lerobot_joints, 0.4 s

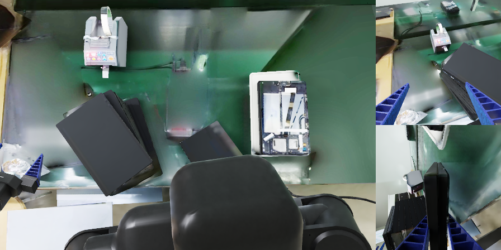R joints 64 -28 27 -116 15 -30 7, 90 -119 100, 85 35 -40, -37 -16 -92, 27. L joints 65 51 69 -130 126 51 136, 251 414 357, 76 -32 -57, -38 -92 1, 103. Camera 133 22 1122, 16 -2 -99, -15 -99 0
{"right_j1.pos": 64.3, "right_j2.pos": -28.2, "right_j3.pos": 26.6, "right_j4.pos": -116.0, "right_j5.pos": 15.0, "right_j6.pos": -29.6, "right_j7.pos": 6.6, "right_grip.pos": 26, "left_j1.pos": 64.9, "left_j2.pos": 51.0, "left_j3.pos": 68.8, "left_j4.pos": -129.7, "left_j5.pos": 125.9, "left_j6.pos": 51.4, "left_j7.pos": 136.0, "left_grip.pos": 100}

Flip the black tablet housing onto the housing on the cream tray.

{"right_j1.pos": 67.7, "right_j2.pos": -31.4, "right_j3.pos": 26.9, "right_j4.pos": -121.9, "right_j5.pos": 12.4, "right_j6.pos": -27.7, "right_j7.pos": 4.4, "right_grip.pos": 0, "left_j1.pos": 64.9, "left_j2.pos": 51.0, "left_j3.pos": 68.8, "left_j4.pos": -129.7, "left_j5.pos": 125.9, "left_j6.pos": 51.4, "left_j7.pos": 136.0, "left_grip.pos": 100}
